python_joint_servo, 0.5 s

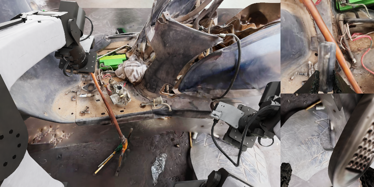R joints -34 65 33 -41 -1 -88, 179 -322 44, 23 -15 -96, 77 -57 28, 79. L joints -6 104 79 -49 -3 2, 399 167 95, 29 2 -96, -13 -99 -7, 18. Camera 29 23 556, 50 -8 -86, -8 -100 4
right.servo_j([-0.597, 1.139, 0.574, -0.722, -0.009, -1.544])
right.gripper.move(0.079)
left.servo_j([-0.105, 1.808, 1.382, -0.848, -0.060, 0.034])
left.gripper.move(0.018)

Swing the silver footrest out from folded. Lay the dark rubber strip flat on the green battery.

right.servo_j([-0.535, 1.102, 0.612, -0.888, 0.033, -1.443])
left.servo_j([-0.250, 2.249, 2.013, -1.045, -0.034, -0.092])
left.gripper.move(0.011)
